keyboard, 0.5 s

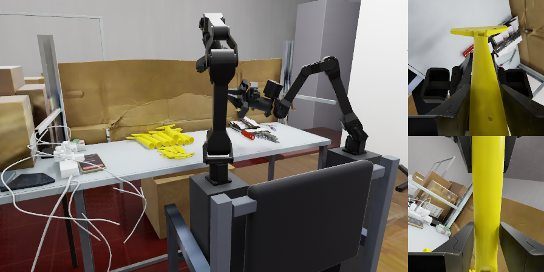R 92 154 1142, -95 -30 -8, 10 -53 84, 19. L 83 97 1107, 32 81 50, 8 -55 83, 23. Camera 380, 0 28 96, 100 0 0

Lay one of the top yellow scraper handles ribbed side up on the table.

R> x10 L> a11 f2 w1 z30
